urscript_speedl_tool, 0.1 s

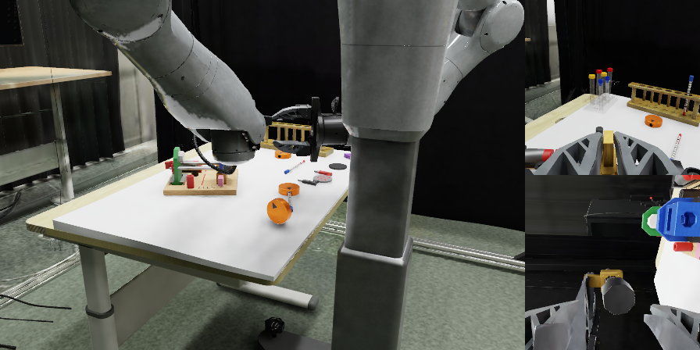R 33 230 980, -100 1 -5, 1 100 0, 54. L -60 201 968, -4 13 99, 100 -3 4, 7. Camera 389, 0 32 95, 100 0 0

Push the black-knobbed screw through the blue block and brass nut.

speedl(in_tool([-0.003, 0.003, 0.031, 0.00, 0.00, 0.00]), a=5) # right
rq_move(79) # right
speedl(in_tool([0.000, 0.000, 0.000, 0.00, 0.00, 0.00]), a=5) # left
rq_move(255) # left
